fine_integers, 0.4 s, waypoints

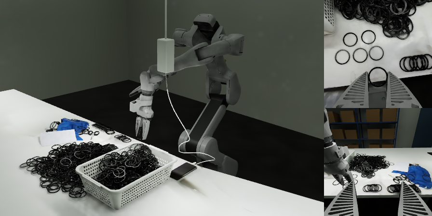R 335 -260 217, 92 0 -38, -1 -100 -2, 119. L 494 -78 64, 18 -3 -98, -14 -99 0, 51. Camera 1743 1194 879, -70 -62 -34, -66 75 0
33532,-25999,21655,-26055,292,-17407,11892,49351,-7787,6400,31081,-2144,2805,5130

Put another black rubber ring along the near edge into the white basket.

33532,-25999,21655,-26055,292,-17407,11892,57920,3984,16120,30657,-1569,5620,4056
